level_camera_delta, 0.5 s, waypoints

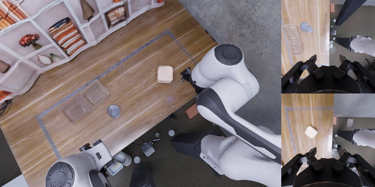R 223 721 215, -1 100 2, 59 2 -81, 85. L -173 733 -89, 2 100 0, 58 -1 -82, 85. Camera 1042, 0 97 25, 100 0 0

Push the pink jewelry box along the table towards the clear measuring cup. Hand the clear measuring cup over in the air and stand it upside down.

R500532531 L503524540500481500500
